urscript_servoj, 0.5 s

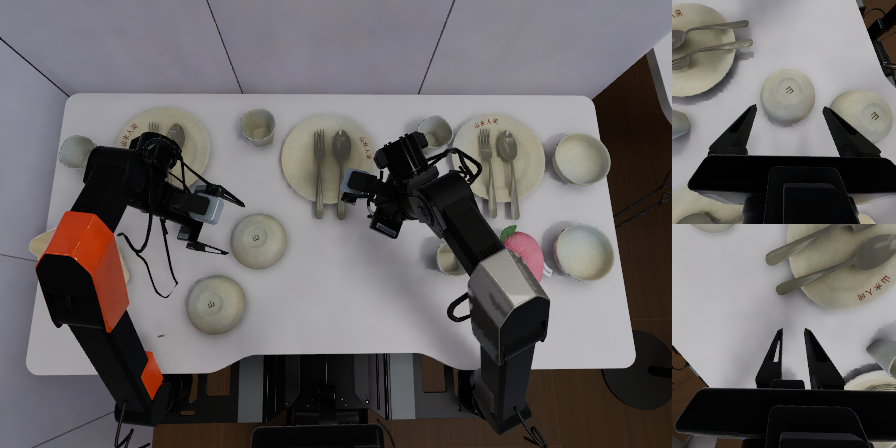R joints 28 124 -113 61 14 -40, 357 -90 95, 15 32 -93, 94 -34 3, 25. L joints -6 125 -103 76 -44 102, 320 180 82, -18 -69 -70, -97 26 -1, 93. Camera 152 -2 850, 23 -2 -97, 1 -100 2
servoj([0.4883, 2.1687, -1.9638, 1.0677, 0.2504, -0.7053]) # right
rq_move(187) # right
servoj([-0.1040, 2.1901, -1.7960, 1.3223, -0.7741, 1.7810]) # left
rq_move(1) # left

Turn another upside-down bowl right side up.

servoj([0.6286, 2.1488, -1.8657, 0.9096, 0.2724, -0.5965]) # right
rq_move(184) # right
servoj([-0.0934, 2.2033, -1.7809, 1.3060, -0.7687, 1.7948]) # left
rq_move(0) # left
